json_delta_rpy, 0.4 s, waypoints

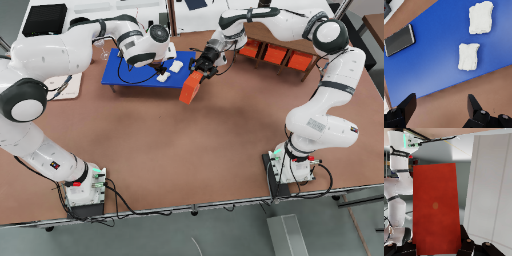R 304 -73 344, -84 54 2, -53 -84 -11, 50. L 439 134 284, 37 23 -90, -50 -77 -40, 76. Camera -320 -10 1136, 43 -3 -90, -10 -99 -2

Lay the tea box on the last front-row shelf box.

{"right": {"position": {"x": 4.7, "y": -9.5, "z": -2.4}, "rotation": {"roll": 2.3, "pitch": -2.4, "yaw": 1.5}, "grip": 0.14}, "left": {"position": {"x": -151.4, "y": -12.3, "z": 49.7}, "rotation": {"roll": -5.8, "pitch": -28.5, "yaw": -3.6}, "grip": 1.00}}
